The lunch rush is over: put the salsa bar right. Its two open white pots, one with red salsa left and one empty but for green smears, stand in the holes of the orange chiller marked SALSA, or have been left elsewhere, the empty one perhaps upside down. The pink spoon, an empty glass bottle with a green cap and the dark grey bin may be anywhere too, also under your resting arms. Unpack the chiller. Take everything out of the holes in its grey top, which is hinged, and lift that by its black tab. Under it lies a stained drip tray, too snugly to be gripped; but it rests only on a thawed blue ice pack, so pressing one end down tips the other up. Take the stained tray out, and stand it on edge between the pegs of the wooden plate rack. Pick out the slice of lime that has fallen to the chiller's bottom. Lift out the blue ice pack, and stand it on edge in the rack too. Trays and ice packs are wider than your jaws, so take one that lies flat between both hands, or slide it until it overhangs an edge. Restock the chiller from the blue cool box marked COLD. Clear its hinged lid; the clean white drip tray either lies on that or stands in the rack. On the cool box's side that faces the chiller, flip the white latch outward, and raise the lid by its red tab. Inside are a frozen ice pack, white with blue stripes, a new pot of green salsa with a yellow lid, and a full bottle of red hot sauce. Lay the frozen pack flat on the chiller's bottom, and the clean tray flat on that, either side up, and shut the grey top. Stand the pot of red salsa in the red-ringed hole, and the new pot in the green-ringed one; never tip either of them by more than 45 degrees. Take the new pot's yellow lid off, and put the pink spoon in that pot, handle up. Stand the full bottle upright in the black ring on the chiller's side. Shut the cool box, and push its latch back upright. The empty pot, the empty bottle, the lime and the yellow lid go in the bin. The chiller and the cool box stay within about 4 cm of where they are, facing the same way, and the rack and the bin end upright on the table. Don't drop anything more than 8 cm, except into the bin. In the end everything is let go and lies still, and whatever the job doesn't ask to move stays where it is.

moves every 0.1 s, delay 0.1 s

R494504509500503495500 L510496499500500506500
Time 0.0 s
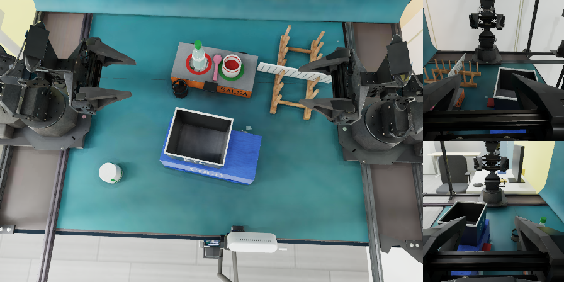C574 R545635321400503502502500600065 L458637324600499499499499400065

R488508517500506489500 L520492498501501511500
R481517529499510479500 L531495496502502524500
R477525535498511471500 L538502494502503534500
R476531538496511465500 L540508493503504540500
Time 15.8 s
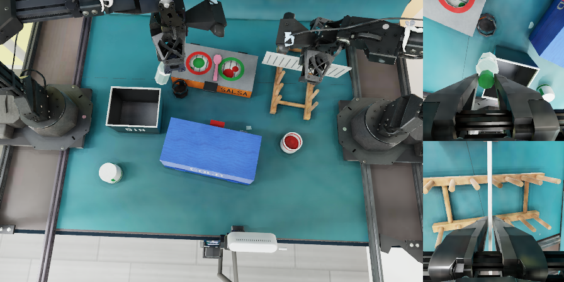C574 R564673359493598521519481596004 L469655345486599503519506402019

R512461515481500505497 L450512442494512526490
R511473523488499504497 L458517453495510522490
R510484533494500503497 L465521462495508520490
R510493536497499501497 L480527479497504512490
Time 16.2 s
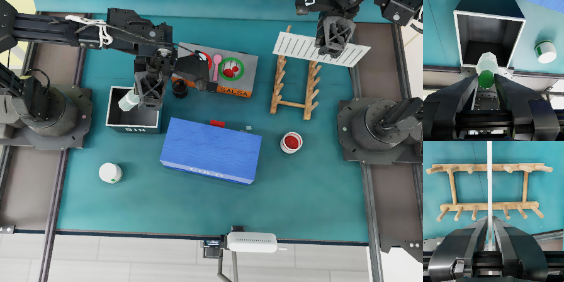C574 R571663367489599501519501598004 L453661327456590502502503400019

R509496535 L491533490499502506490
R506505526499498501497 L498528496
R503512518 L500522498500500500490
R499520510 L499512498
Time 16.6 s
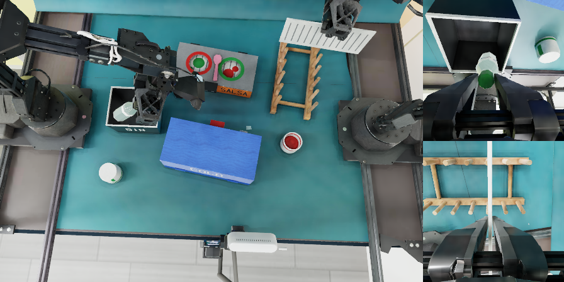C574 R576665377490599499518502598004 L451670325452588502501502400019

R498527503 L499505498
R497530499 L498502498
R497531498 L498500497
R497527497501499501497 L498501498
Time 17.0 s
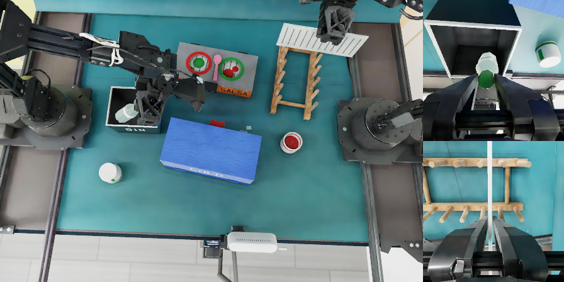C574 R575675377489599500518502598004 L452672325453588502501502400019

R496524496503498501497 L498500498
R496519496507498500497 L498500498
R495516496510498499497 L499500499
R495512497511498499497
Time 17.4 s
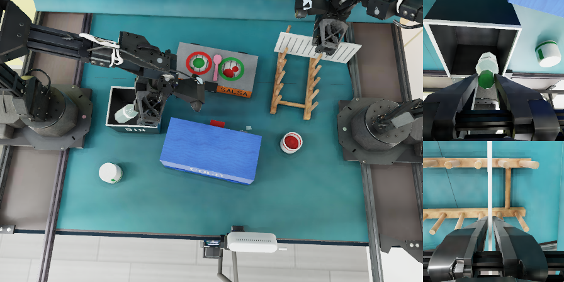C574 R575683377490599505518497598004 L451672325452588502501502400019

R495507500511499500497
R496502501507499501497
R497498500504499501497
R498497499
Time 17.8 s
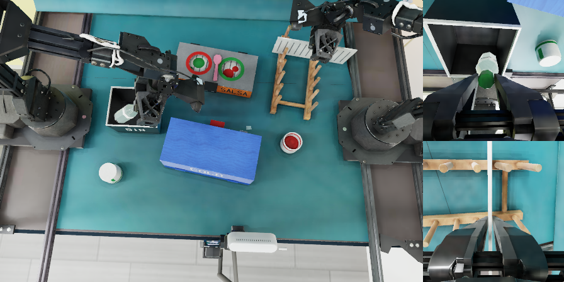C574 R575686377492599514518487598004 L451672325452588502501502400019

R497497498
R497497498
R497497498
R498498499
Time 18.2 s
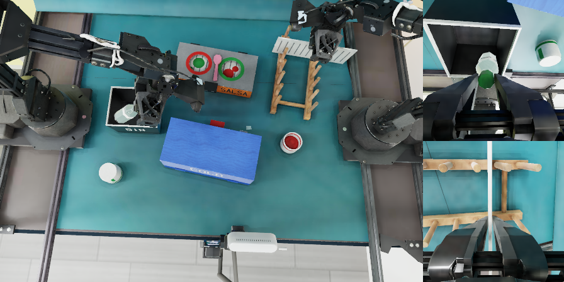C574 R575686377492598515517486598004 L451672325452588502501502400019

R499498500
hold
hold
hold
R499499500500500501521 L500500500500500500531
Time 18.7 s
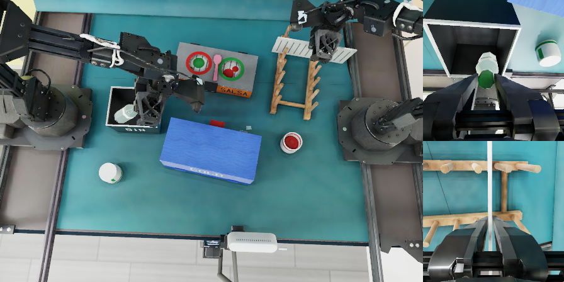C574 R574686377491598516517486598004 L451672325452588502501502400019

R500500499499500500521 L500500500500500500531
R499497501501500501515 L501499500500500499522
R499495503 L502497499500500498505
R498485500501499501500 L498488498500501499500
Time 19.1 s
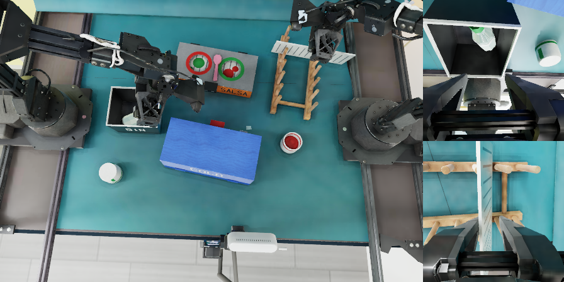C574 R574685377490598516518486597024 L451672325452588502501502400049

R498476497501498501500 L494478496
R489467493500502501500 L485480486498509494500
R482465488499507501500 L478487477496515489500
R468474485499516502500 L468502462493524482500
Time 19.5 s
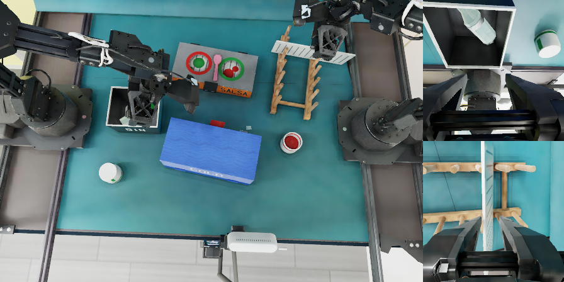C574 R572676374490598515521487597024 L446667321456589504493501400049

R458482485500523503500 L464514454491530476500
R449492484500526503500 L462520449489534474515
R446498485500527503500 L462523449489535473515
R443502484500529503508 L466523452489532474508
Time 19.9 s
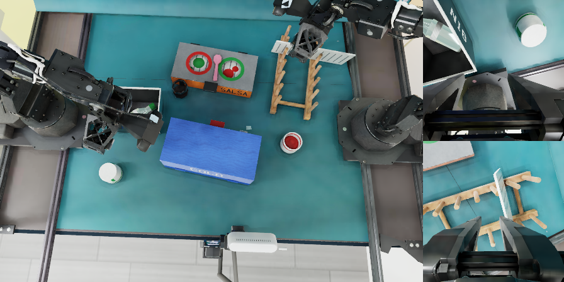C574 R558673368491598517549490586024 L432672308481598504460497408059

R442504484500531503508 L470522454489529475500
R437506482500533504505 L480520465492521481500
R433507482500534505500 L488519474495515485500
R431508481500536505500 L497518486497507491500
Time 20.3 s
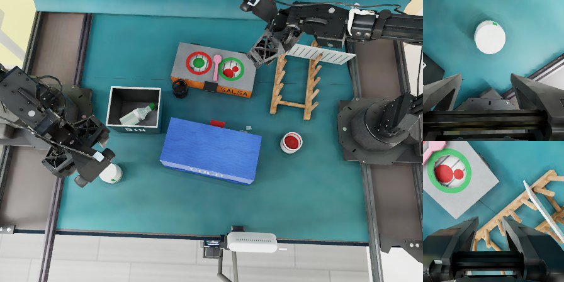C574 R537675361494598519581494558032 L421680295508599494432501426063

R430508480500538505500 L503517492498503495500
R438507481500537504500 L504512497
R444506482500536504500 L503507498
R461506489501527502500 L502504500
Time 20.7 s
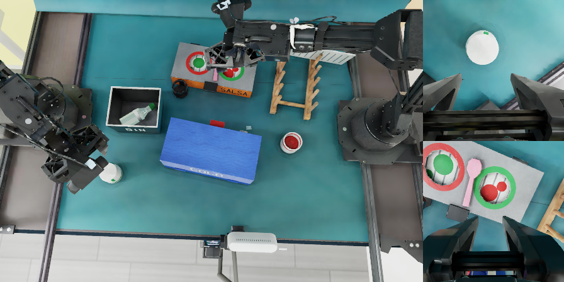C574 R510679353498598520600501506032 L421685292514599490430503429063

R474507494501519501500 L502503500
R486507501501510501500 L502502500
R492508505501504501500 L501503500
R495504506 L501502501
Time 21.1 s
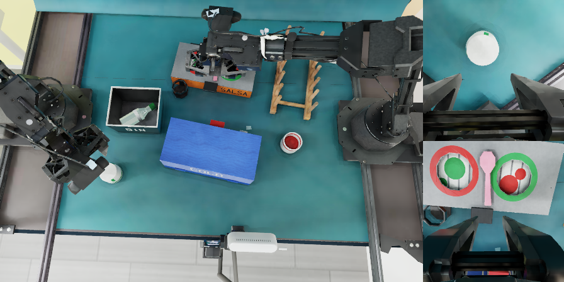C574 R504684351501598519600501490032 L421685292514599490430503429063

R497499506
R498497506
R499496506
R499496506
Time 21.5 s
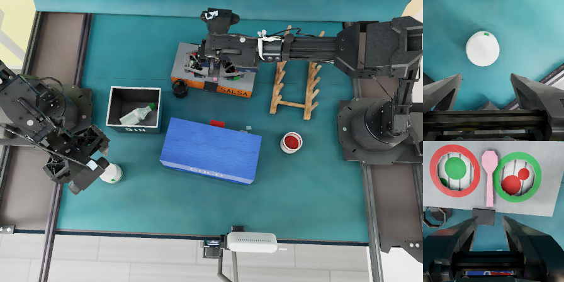C574 R503685351501598519600501491032 L421686292514599491430503429063

R498495505
R498497504
R500497503
R500499503
R501499503
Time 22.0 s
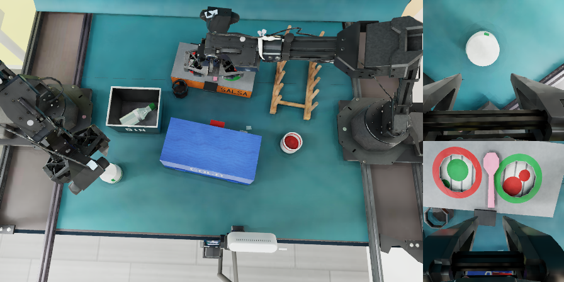C574 R503684352500598520600502490032 L421686292514599491430503429063

hold
hold
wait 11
R501508504 L505508497501500501500
R502515510 L510515495501500501500
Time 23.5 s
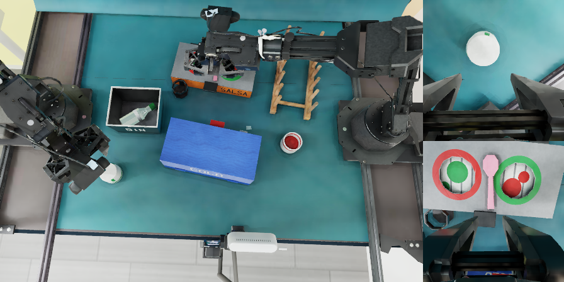C574 R503684353500598520599502490032 L421686292514599491430503429063

R504522513 L512520493
R505526514 L513520492
R504528510 L510519493
R503527507 L507519494
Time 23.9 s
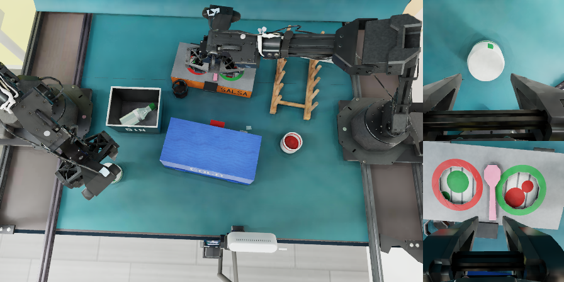C574 R503689357498598521599504489032 L426694290513599492430503429063

R503523504 L505515495
R503520503 L503513496499500499500
R504515502 L501508498
R504512501 L500504499
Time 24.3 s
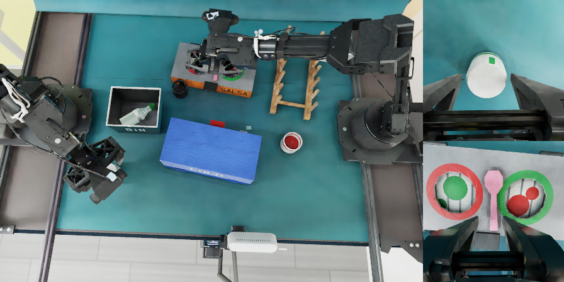C574 R503694359498598521599504489032 L427698288514599491430504429063

R504510500
R504508499
R504508500 L498500500
R504508500 L498500501
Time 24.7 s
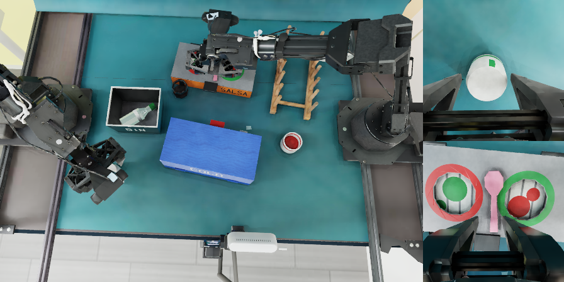C574 R503694359499598521599504490032 L428699288514599491430504429063

R503506501500499499468
R502503500500499499468
R500499500500500500482 L501497498499500499474
R498497500500500501492 L503495497498500499474
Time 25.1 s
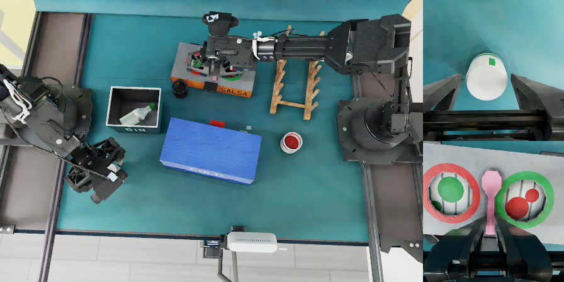C574 R504696359500598521599502490009 L427699288514599491430504429053

R501486498500500501492 L503487497499500499485
R505476496500500500492 L503478497499500498485
R518467484499491500492 L508467500498496497485
R526459473498483501492 L513459502497492497490
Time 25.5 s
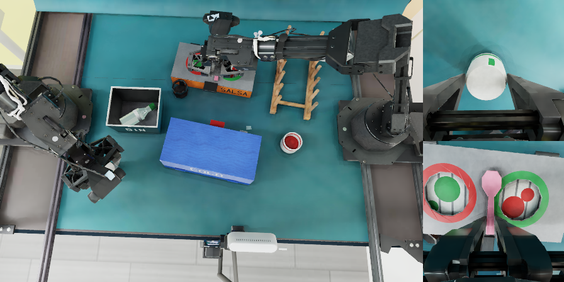C574 R506694358502598520600500491009 L427695289514599491430503429053

R538462456497472502492 L519451519498481499490
R546467443496463503492 L523446534500471500490
R550474437496458505492 L529452551501466500490
R552480437497457506492 L531459560501465500490
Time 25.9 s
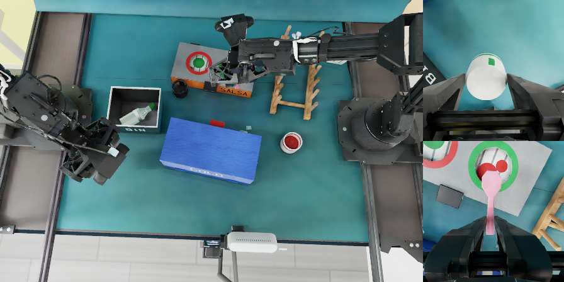C574 R523682341494599515594501534009 L433678298515599495454503411053

R552487439498457507492 L534472565500465500490
R550490441498457508492 L534483566500466501490
R549496443499457508492 L530498556500471501490
R548500445499457509492 L525508546500476501490
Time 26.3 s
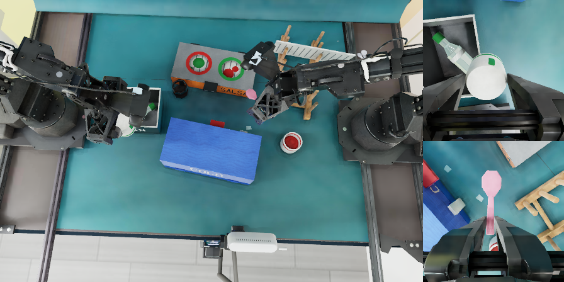C574 R538678323481598508567507574009 L442673316514599501489503401053

R547506447500457508492 L518518528500485499490
R545510449500457508492 L515523515500491497490
R543516450501457506492 L510522506501496497490
R542521452501458504492 L506519503
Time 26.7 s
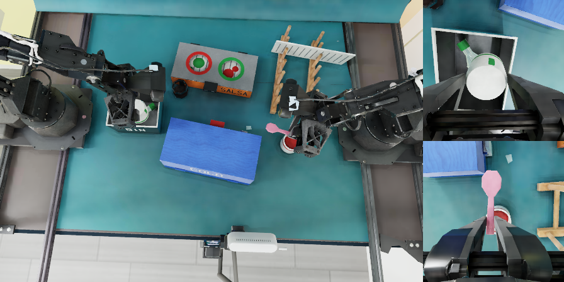C574 R556680304469595495511509599009 L449680324515599504507503400053

R540528455503458501492 L504510502
R538533458504458498492 L502504501
R533537464506462495492
R529541471508467493492
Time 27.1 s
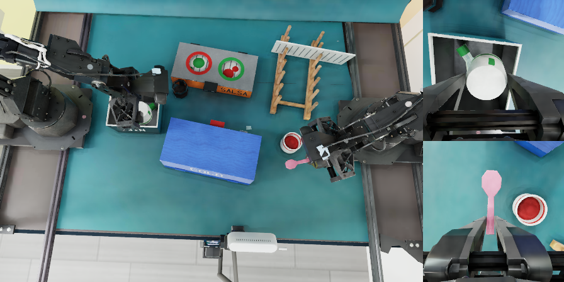C574 R568690290475596485460504592009 L449682325515599504508503400053

R521538481507477493492
R514534489505485494492
R507529495503494496492
R504527497501498497492
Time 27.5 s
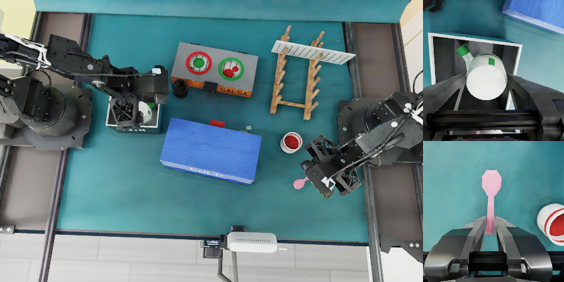C574 R572701285483598487441501581009 L449683325515599505508503400053

R502522496499499499492
R502519497
R502513498
R503509499
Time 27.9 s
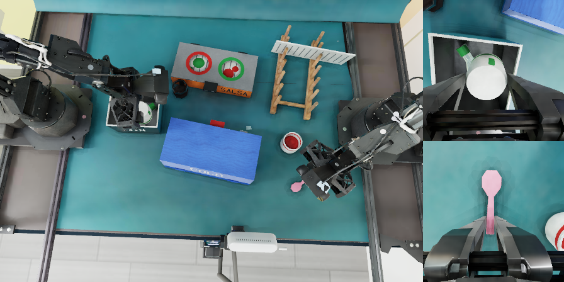C574 R571706284483598486440501580009 L449683325515599505508504400053

R503505500
R504505500
R503504499
R503504500
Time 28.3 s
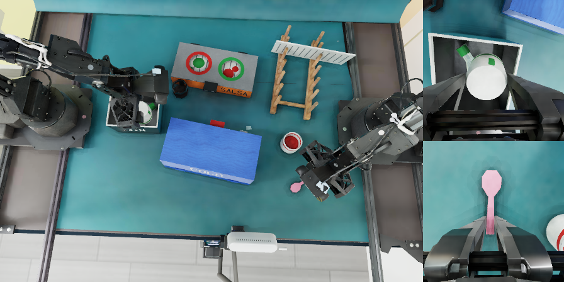C574 R571707284483598486440501580009 L449683325515599505508504400053

R503503499
R503502500
R502502500
hold
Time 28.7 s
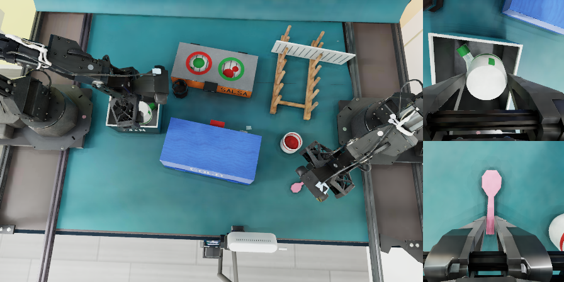C574 R572708284484598486440502580009 L449683325515599505508504400053

hold
hold
hold
R499500500500500500520 L501500500499500499514
R500500500500500500520 L501500500500500499512
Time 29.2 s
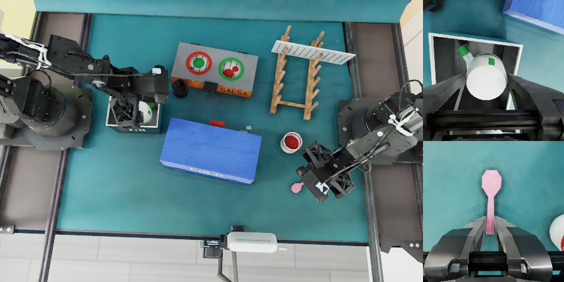C574 R572708284484598486440502580013 L450683325515599505508503400054

R498497499499501501514 L502498500500500499509
R496495497498500502500 L502497499500501499500
R494483498498501503500 L501488499
R492472500498503503500 L501480499
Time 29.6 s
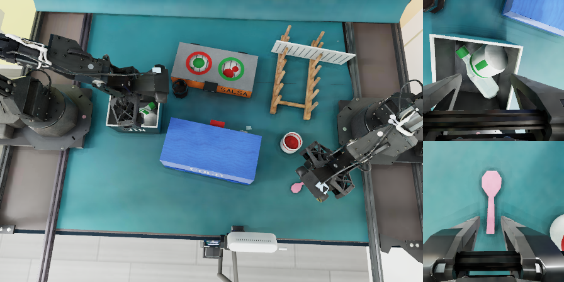C574 R572707284484598485440502580028 L450682325515599505509503400063

R484463509500502501500 L500478499
R477459517 L500481499500501500500
R464463529501497500500 L500488499
R456468535500492500500 L501493499
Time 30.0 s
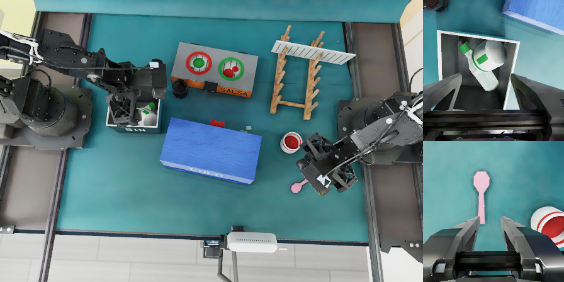C574 R567696290485598487437501578028 L449676325515599505509504400063

R448472543500490500500 L501496498
R444474547500488500500 L502496499
R441477550500487500500 L502497499
R439479552500487500500 L502497499
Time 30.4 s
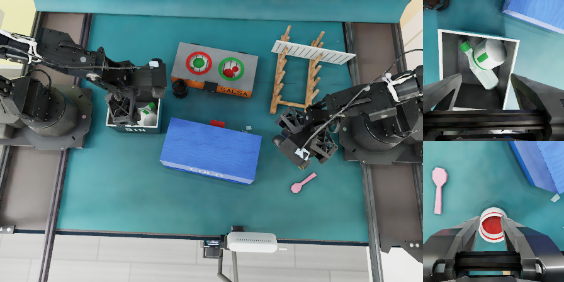C574 R550688307489598487424500565028 L449676325515599505508504400063

R438482554501486500537 L501498499
R437482555501486501537 L501498499
R437484556501486501523
R437486557501486501505
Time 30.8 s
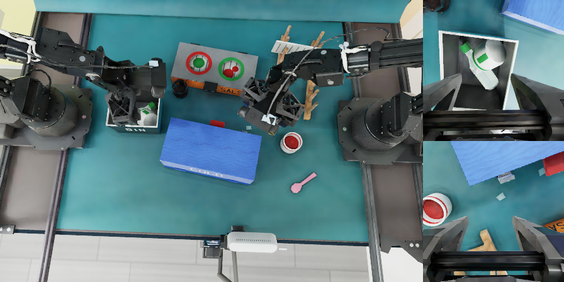C574 R530684327494599486413501549064 L449675325515599505508504400063

R439489557502485501500
R440491557502485501500
R448495552502486500500
R455497548501487500500
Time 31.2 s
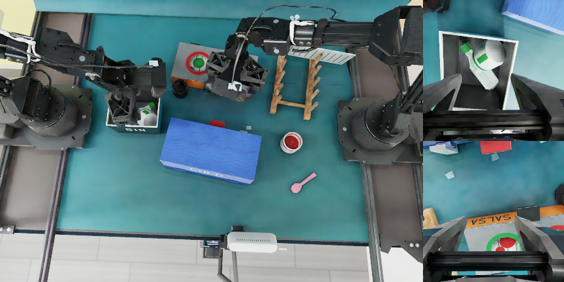C574 R511685347498599487405502530064 L449675325515599505508504400063

R467501535501490500500
R478504525501493501500
R487503513501496502500
R491502507501499503500
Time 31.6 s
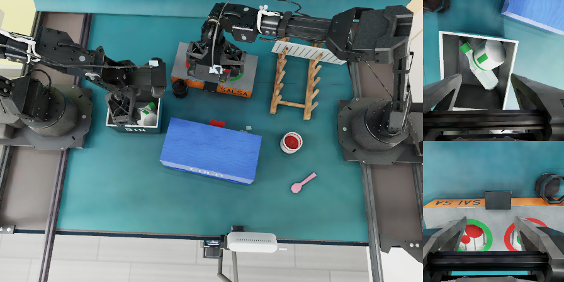C574 R503690355502599487402505521064 L449675325515599505508504400063

R494496505501500504500
R495491504501500504500
R497489503
R498489503
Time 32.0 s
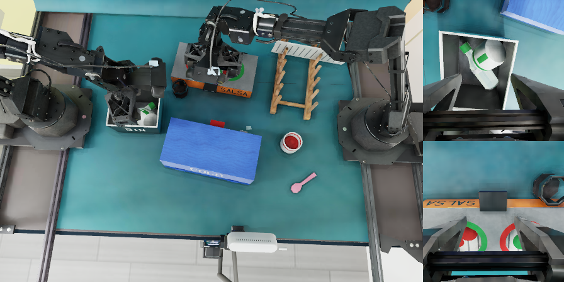C574 R502692356501599488402504520064 L449675325515599505508504400063

R499489502
R499489502
R499489502
R499490502
R498490502
R499492502
R499495502
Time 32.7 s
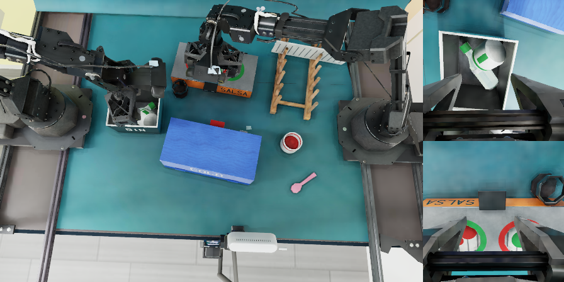C574 R501691356500599488402502519064 L449675325515599505508504400063

R499497501
R499498501
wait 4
R498505491499500499500
R497511483499499499500
R497519479
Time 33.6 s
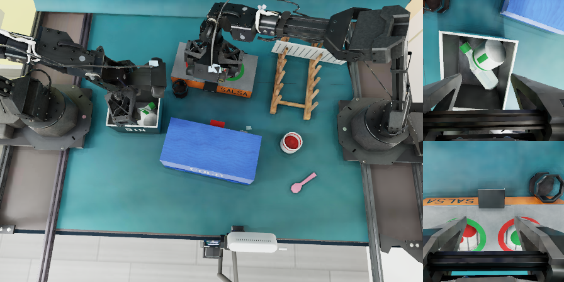C574 R501690356499599488402501520064 L449675325515599505508504400063

R498525476
R501531481500499497500
R502536487500499496500
R504535492499500496500
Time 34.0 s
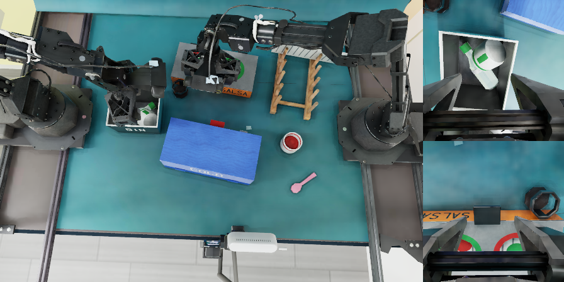C574 R498694350497599489402499518064 L449675325515599505508504400063

R505532493499500496500
R505525493499500496500
R505520494499500496500
R505517494499499496500
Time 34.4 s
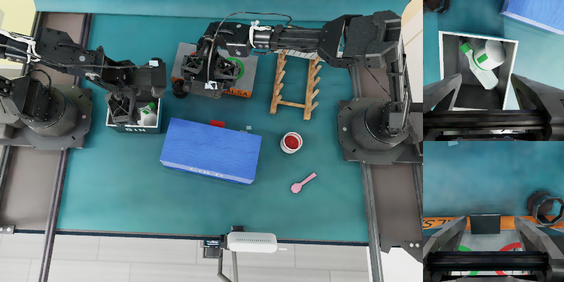C574 R498698350496599489402499519064 L449675325515599505508504400063

R506516494499499496500
R506516494499500496462
R506516493499500496462
R504512495500499497475
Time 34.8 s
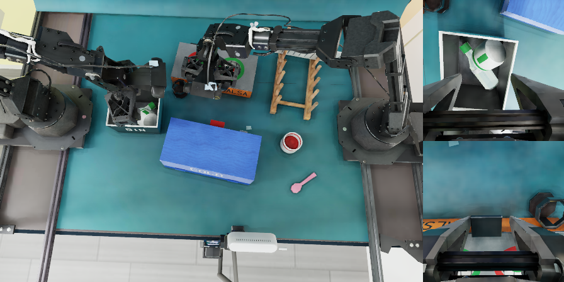C574 R498699350498599488402500519044 L449675325515599505508504400063

R502508497500500499489
R501506497500500499489
R499504497500500500489
R499493499
R498482500
R498466506
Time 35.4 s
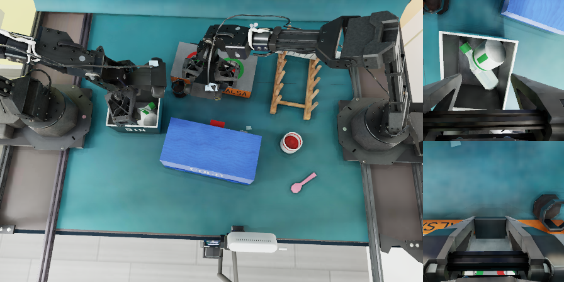C574 R499699350499599488402501519038 L449675325515599505508503400063

R499453511
R500446521
R502444528502501503490
R503447537502501504490
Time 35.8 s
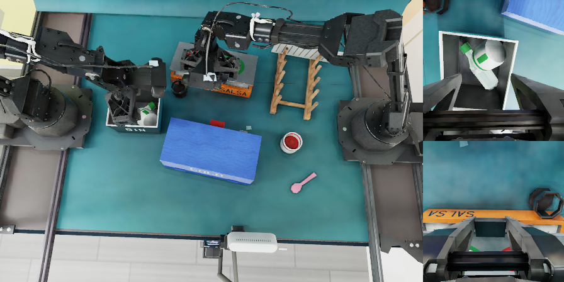C574 R499687352502599486402504518038 L449675325515599505508503400063

R504450545502502504490
R506456553502502503490
R507462559503503503490
R509475563503503502490
